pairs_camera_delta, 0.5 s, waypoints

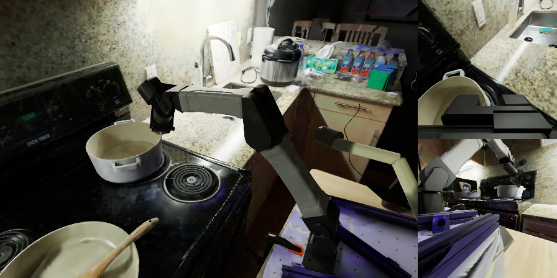R -175 -23 868, -26 10 96, 96 10 25, 9. Camera 629, 0 -83 -55

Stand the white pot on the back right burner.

position x=+23 y=+11 z=+10 rotation rx=-0.1 ry=+4.9 rz=-3.4 grip=-9
